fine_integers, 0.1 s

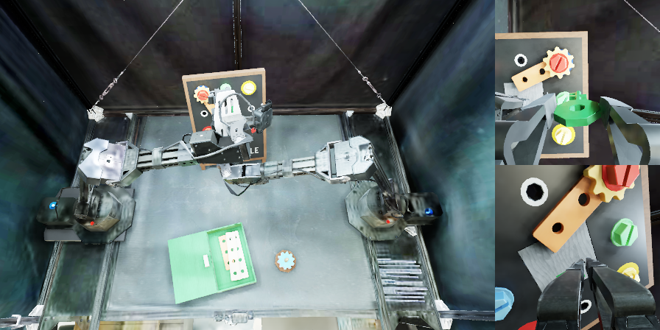R 255 39 238, 99 10 -2, 5 -26 96, 0. L 199 63 363, 86 31 -40, 42 3 91, 40. Camera -286 -20 962, 44 -1 -90, -1 -100 0
25545,3859,23817,13812,11698,14670,0,19888,6336,36309,13891,17532,12407,3958

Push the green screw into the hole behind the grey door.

25985,4085,22727,13749,11709,14591,0,19896,6353,36303,13890,17533,12409,0
